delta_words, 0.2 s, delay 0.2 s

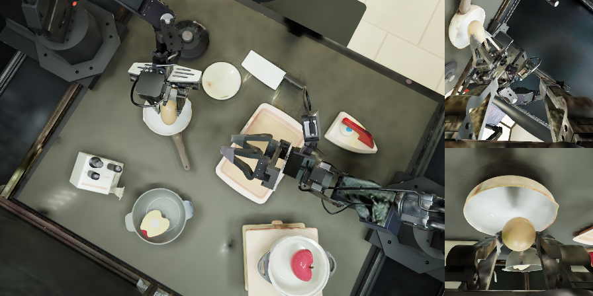R -128 713 189, -8 76 -64, 99 -3 -15, 41. L 16 585 88, -89 13 43, -34 -82 -47, 53. Camera 773, 0 99 14, 100 0 0

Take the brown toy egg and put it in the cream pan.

R left 7 down 26 away 4 tipleft 2 close 14 L right 0 tipaway 0 open 1
